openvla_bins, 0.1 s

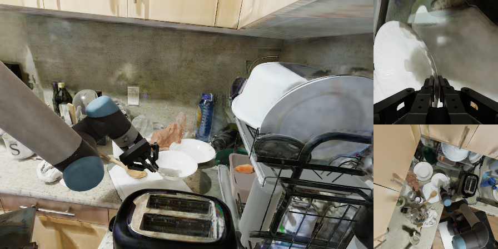R -121 154 688, 41 71 58, -79 59 -16, 6. Camera 519, 10 -92 -39

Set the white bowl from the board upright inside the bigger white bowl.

136 121 147 127 127 129 1
